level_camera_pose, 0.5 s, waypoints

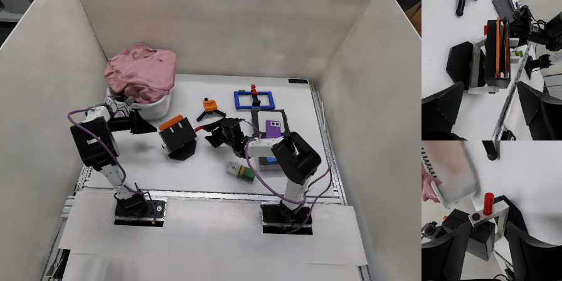R -1 896 543, -51 51 69, 30 86 -41, 56. L -237 841 523, 91 26 33, 40 -79 -47, 86. Camera 988, 2 87 48, 100 -2 0
R500724386449551569530586459056 L441710381591526533540421453086

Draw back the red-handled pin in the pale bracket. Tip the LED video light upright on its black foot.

R500725385448551569530586459055 L442708381592520534535419454086
